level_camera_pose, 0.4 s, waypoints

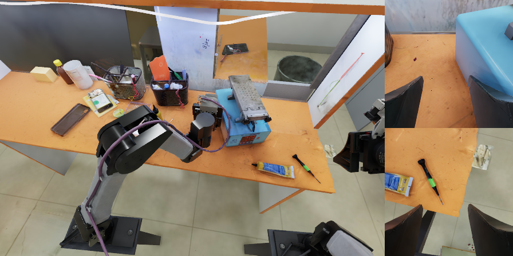R 421 476 212, -6 75 66, 100 1 7, 60. L 48 570 477, 19 7 98, 98 0 -19, 59. Camera 624, -3 83 56, 100 4 0
R605619303494575566600501507060 L512642369519507598598500481059

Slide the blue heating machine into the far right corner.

R605619303494575566600502507060 L519637367525504597597493475060
